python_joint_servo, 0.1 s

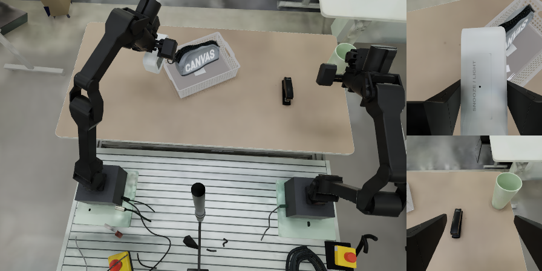R joints -1 70 74 -44 -1 1, 355 -411 280, 76 0 -64, -1 -100 -2, 86. L joints -27 121 134 -78 -6 -12, 439 207 229, 42 -9 -90, -23 -97 -1, 43. Camera -164 1 965, 37 2 -93, 6 -100 1
right.servo_j([-0.017, 1.229, 1.296, -0.766, -0.017, 0.011])
right.gripper.move(0.086)
left.servo_j([-0.467, 2.117, 2.335, -1.359, -0.109, -0.209])
left.gripper.move(0.043)

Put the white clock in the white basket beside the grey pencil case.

left.servo_j([-0.517, 2.207, 2.333, -1.219, -0.038, 0.018])
left.gripper.move(0.033)
